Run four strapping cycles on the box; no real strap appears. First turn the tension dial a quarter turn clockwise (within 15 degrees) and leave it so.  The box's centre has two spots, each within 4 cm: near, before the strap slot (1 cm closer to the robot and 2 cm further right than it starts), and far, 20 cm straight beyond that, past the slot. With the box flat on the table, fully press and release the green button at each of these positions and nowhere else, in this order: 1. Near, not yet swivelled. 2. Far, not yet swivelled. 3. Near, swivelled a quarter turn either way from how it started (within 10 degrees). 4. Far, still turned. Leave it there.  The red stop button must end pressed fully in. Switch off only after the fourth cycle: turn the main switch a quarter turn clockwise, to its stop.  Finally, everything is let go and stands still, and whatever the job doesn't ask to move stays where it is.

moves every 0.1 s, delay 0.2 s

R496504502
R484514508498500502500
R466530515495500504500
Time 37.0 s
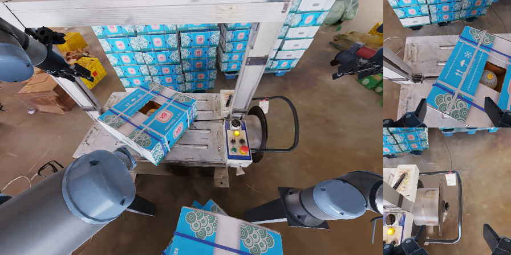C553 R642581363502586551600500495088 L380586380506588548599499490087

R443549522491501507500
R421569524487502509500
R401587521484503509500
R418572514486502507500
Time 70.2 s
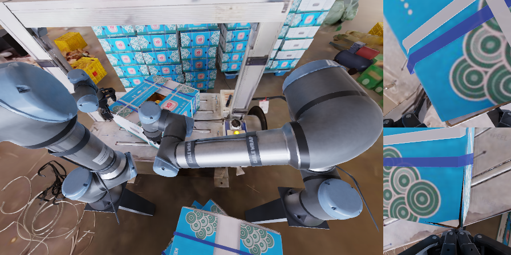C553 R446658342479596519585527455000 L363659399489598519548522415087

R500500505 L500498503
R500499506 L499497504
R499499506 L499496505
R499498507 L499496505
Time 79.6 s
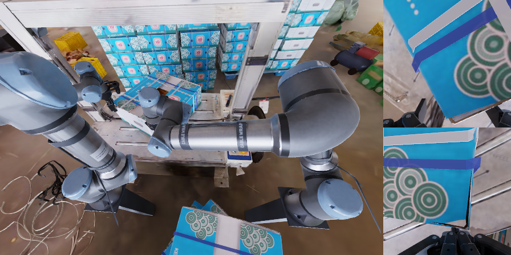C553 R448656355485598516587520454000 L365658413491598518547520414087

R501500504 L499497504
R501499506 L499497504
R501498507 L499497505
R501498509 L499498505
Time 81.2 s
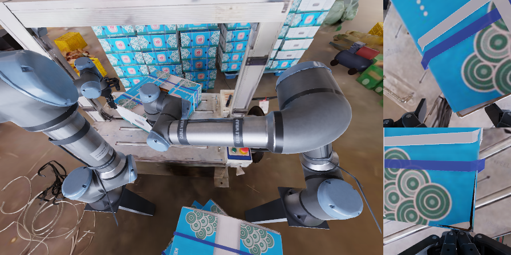C553 R449656360487598514587518455000 L365655418491598517547520414088

R504500514 L502498509
R503500513 L502499508
R503501512 L502499507
R503501512 L502499507
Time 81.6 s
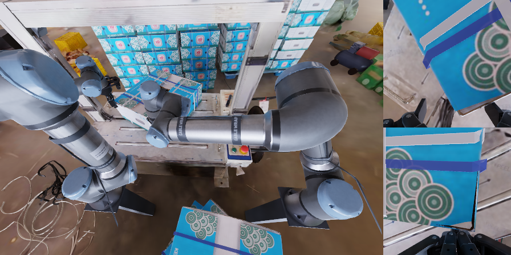C553 R449656362487598513587517455000 L365655419491598517548519414088

R503501512 L502499507
R503501512 L502499507
R504501511 L502499507
R504501511 L502499506
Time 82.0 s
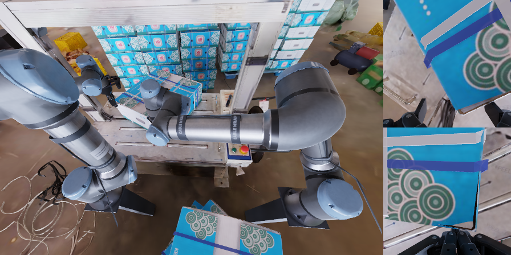C553 R449655363487598513587517455000 L365654421491598517548519414088

R504501510 L502499506
R503501510 L502499506
R503501510 L502499506
R503501510 L502499506
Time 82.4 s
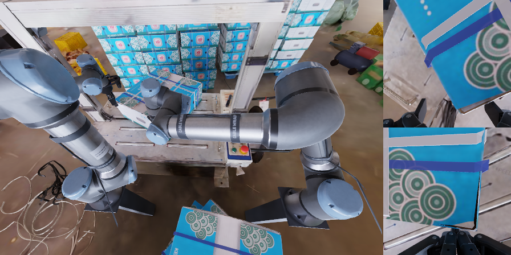C553 R449655364487598513587517455000 L366654422491598517548519414088

R503502510 L501499505
R500500500 L500500500
hold
L499501495
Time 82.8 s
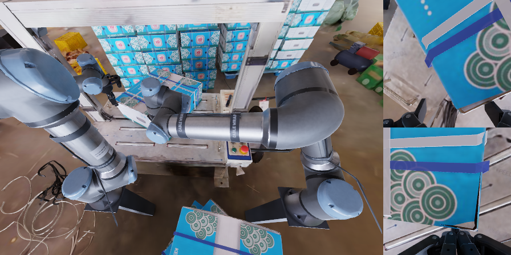C553 R449655365487598513587517455000 L366654422491598517548519414088

L499501495
L499502495
L500501497
hold
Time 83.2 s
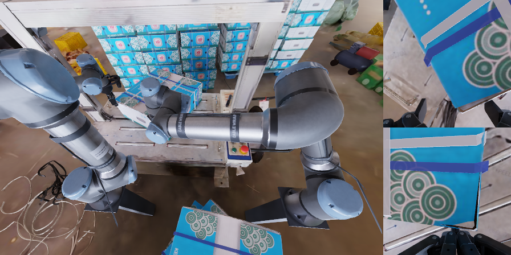C553 R449655365488598513587517454000 L366654422491598517548519414087

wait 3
R498501496 L499500498
R495500492 L497500496
R495500491 L497496497
R495499492 L497492497
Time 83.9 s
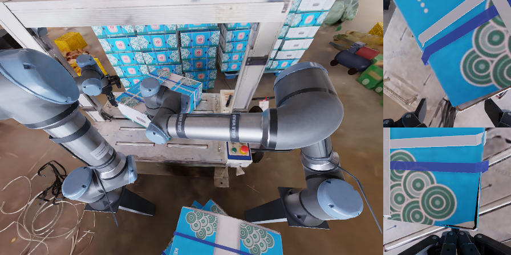C553 R449655365488598514587517454000 L366654421491598517548520414087

R496499494 L498489498
R497498496 L499487499
R498498497 L499486500
R498498497 L499487501
